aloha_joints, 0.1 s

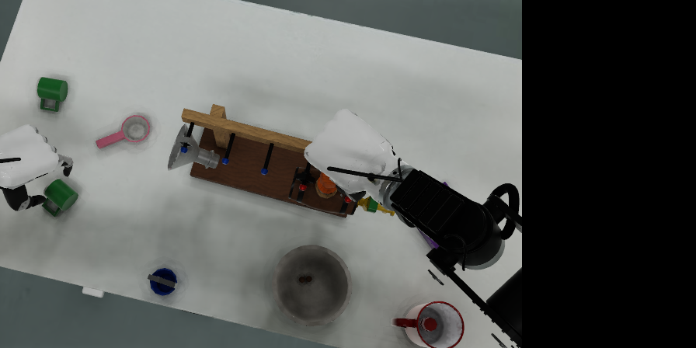R joints 81 -33 2 87 -104 14 7, 413 -39 198, -32 19 -93, 48 88 2, 25, tips -57 133 162, -66 180 181, -59 123 127, -78 125 114, -99 131 105. L joints -5 57 -60 -83 127 -7 -27, 313 378 60, -18 -22 -96, 92 -38 -8, 47, tips 5 112 197, 4 190 200, 20 129 150, 41 136 144, 62 141 138. Camera 199 -2 1002, 23 7 -97, 28 -96 0
[-0.086, 0.995, -1.055, -1.447, 2.221, -0.116, -0.478, 0.74, 0.005, 0.112, 0.197, 0.004, 0.190, 0.200, 0.020, 0.129, 0.150, 0.041, 0.136, 0.144, 0.062, 0.141, 0.138, 1.410, -0.583, 0.033, 1.524, -1.820, 0.248, 0.124, 0.36, -0.057, 0.133, 0.162, -0.066, 0.180, 0.181, -0.059, 0.123, 0.127, -0.078, 0.125, 0.114, -0.099, 0.131, 0.105]

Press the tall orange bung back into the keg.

[-0.086, 0.995, -1.055, -1.447, 2.221, -0.116, -0.478, 0.85, 0.005, 0.113, 0.197, 0.004, 0.190, 0.200, 0.020, 0.129, 0.150, 0.041, 0.136, 0.144, 0.062, 0.141, 0.138, 1.386, -0.567, 0.018, 1.506, -1.835, 0.226, 0.126, 0.00, -0.057, 0.133, 0.162, -0.066, 0.179, 0.181, -0.059, 0.123, 0.127, -0.078, 0.125, 0.114, -0.099, 0.131, 0.105]
